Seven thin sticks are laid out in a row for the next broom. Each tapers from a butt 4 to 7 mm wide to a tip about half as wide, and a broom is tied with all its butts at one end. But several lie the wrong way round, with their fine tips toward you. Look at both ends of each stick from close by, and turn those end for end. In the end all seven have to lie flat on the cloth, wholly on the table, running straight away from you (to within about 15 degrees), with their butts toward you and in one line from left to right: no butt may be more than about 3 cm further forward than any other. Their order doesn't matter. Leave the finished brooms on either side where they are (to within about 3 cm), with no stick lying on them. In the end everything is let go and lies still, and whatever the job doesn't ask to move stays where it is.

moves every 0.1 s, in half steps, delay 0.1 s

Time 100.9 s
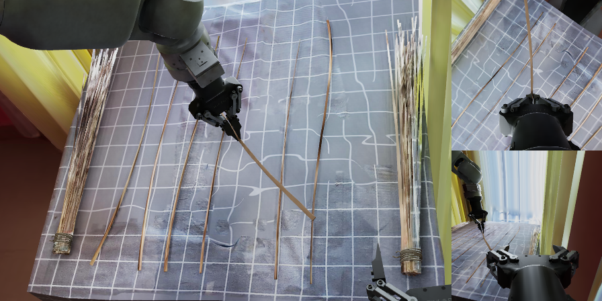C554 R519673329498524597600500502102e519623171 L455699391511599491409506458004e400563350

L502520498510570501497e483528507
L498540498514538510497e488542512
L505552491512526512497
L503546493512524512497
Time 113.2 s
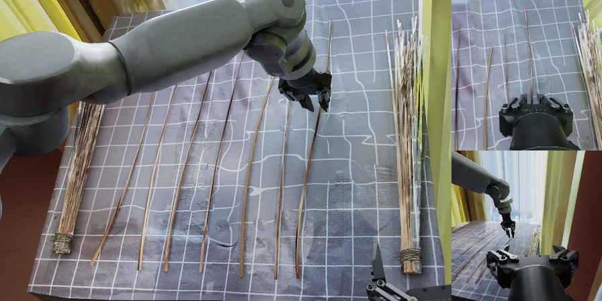C554 R519673329498524597600500502102e519623171 L490716414513598518597492475024e414607350

L496500503
hold
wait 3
L500486500
L500472500
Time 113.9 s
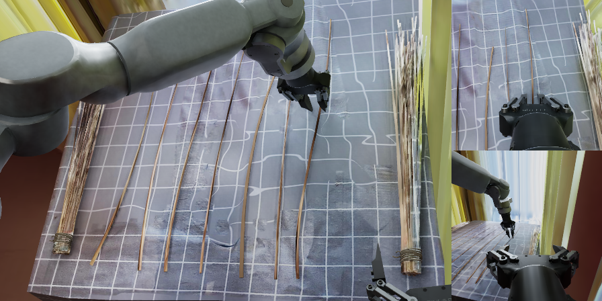C554 R519673329498524597600500502102e519623171 L489716414513598518597492475024e414605351

L470454500500516502500
L439448497501532504500
L415452502503532508540
L417462498503530510540
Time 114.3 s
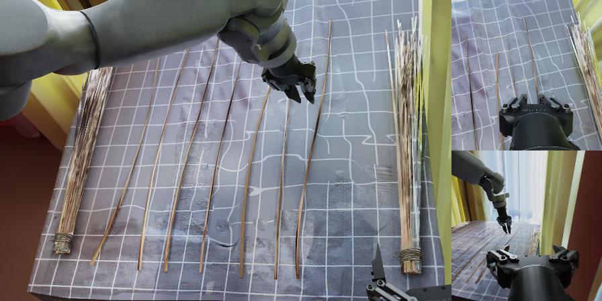C554 R519673329498524597600500502102e519623171 L482707415515598516593492463030e410590353

L438476489501526506540
L436474493503526506540
L438470493501526504536
L441472494501522504523e477450491
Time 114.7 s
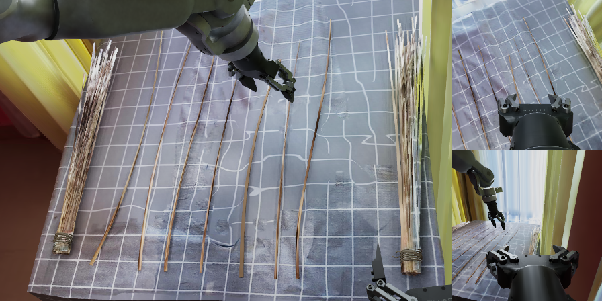C554 R519673329498524597600500502102e519623171 L469700414515598515584495446085e407573352

L441472496503524504509
L440472490500526502500
L443474494500522502500
L447470496500524502500
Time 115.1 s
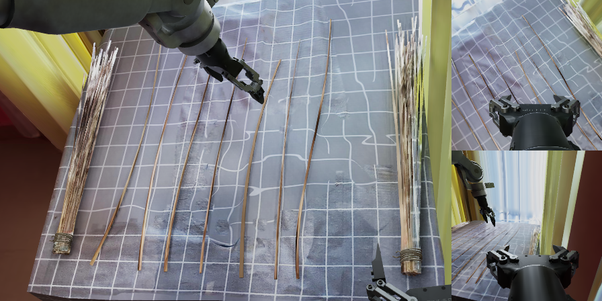C554 R519673329498524597600500502102e519623171 L457694414515598514573498432101e401564350

L442470492500526502500
L443472496502522502500e484456484
L445472496502522500500e490456483
L438470493502528502500
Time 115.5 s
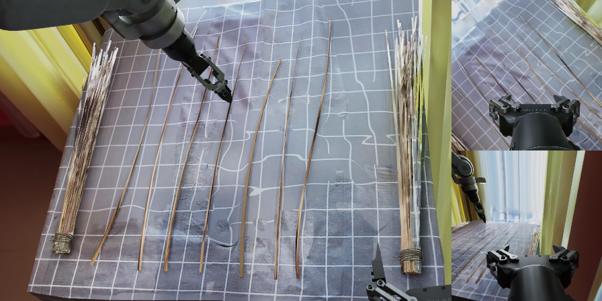C554 R519673329498524597600500502102e519623171 L445689414517598512560499420101e395557348

L443472496502524502500
L445472496502522502500
L443470494502526502500
L443470498502522502500
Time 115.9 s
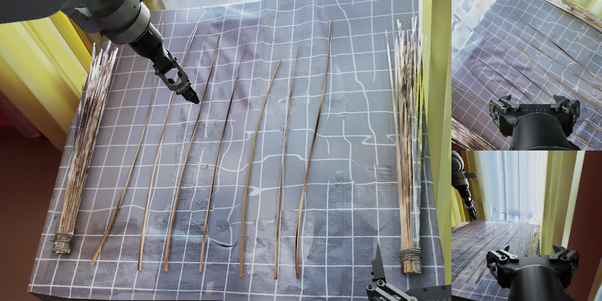C554 R519673329498524597600500502102e519623171 L434683413517598510544502410101e390551344

L445470496502522500500
L443466494502526500500
L443468498502522502500
L439462499502526502500
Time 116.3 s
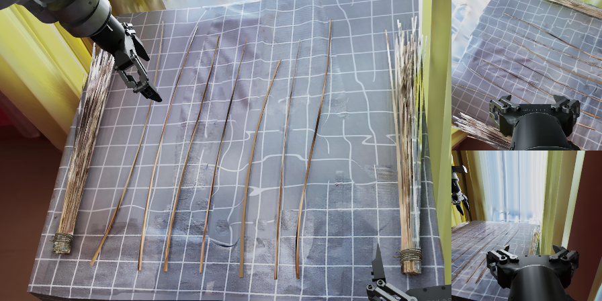C554 R519673329498524597600500502102e519623171 L421676413518598509528503404101e384545341

L428456494502534500500
L415446500504536499500
L419442502506536499500
L428432502506534499500e445482468
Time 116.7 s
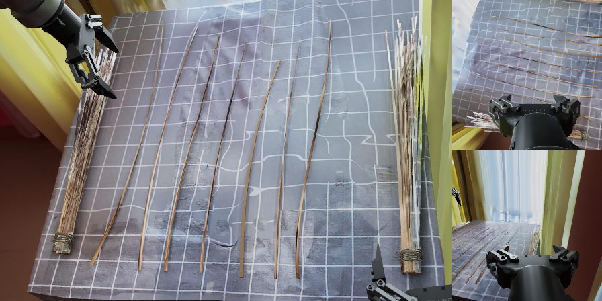C554 R519673329498524597600500502102e519623171 L407667412520598506503505400101e377541336

L434428502504534501500e444486466
L468454505504520499500
L495482507504506497500
L504500499
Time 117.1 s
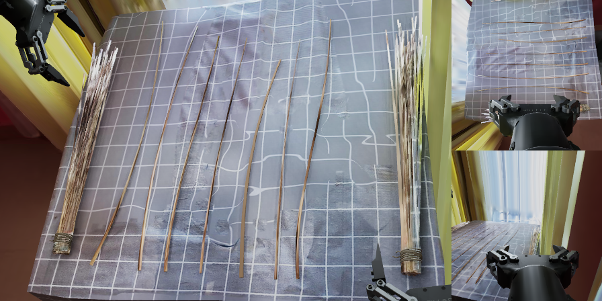C554 R519673329498524597600500502102e519623171 L396657412520598505485508401101e369539331

hold
hold
hold
hold
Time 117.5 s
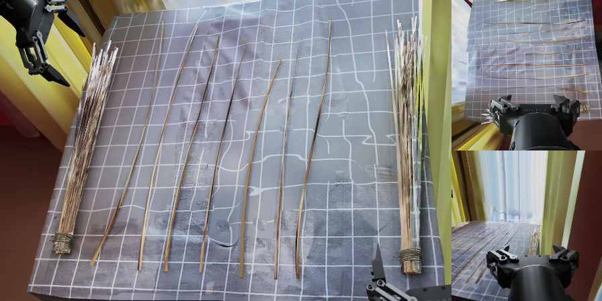C554 R519673329498524597600500502102e519623171 L396657412521598505485508401101e368539331

hold
hold
hold
hold
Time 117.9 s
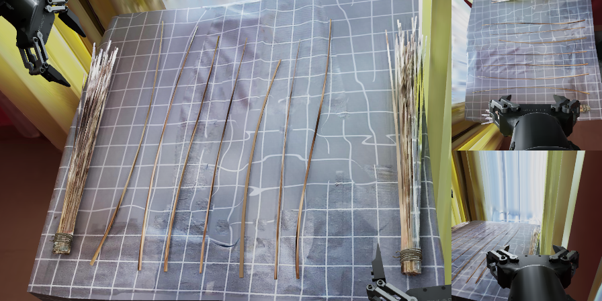C554 R519673329498524597600500502102e519623171 L396657412521598505485508402101e368539331

hold
hold
hold
hold
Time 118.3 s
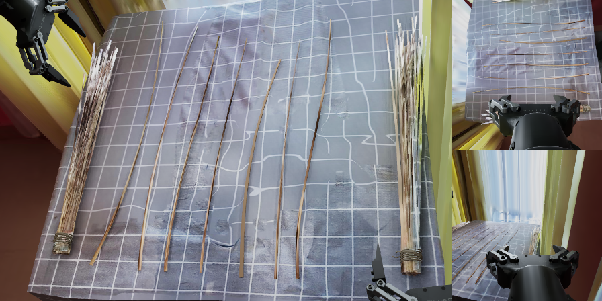C554 R519673329498524597600500502102e519623171 L396657412521598505485508402101e368539331

done
